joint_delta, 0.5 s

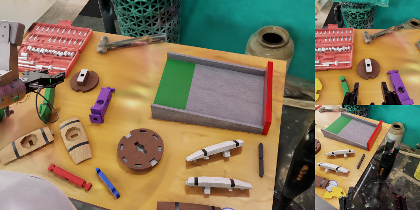R joints -41 15 60 -118 9 24 72, 258 -440 191, 75 32 -58, 37 -93 -4, 70. L joints 3 2 1 -111 2 52 -6, 519 219 148, 83 -9 -55, -10 -100 2, 44. Camera 12 -202 725, 60 17 -78, 19 -98 -8

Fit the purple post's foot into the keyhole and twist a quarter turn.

L506371621577464552758499
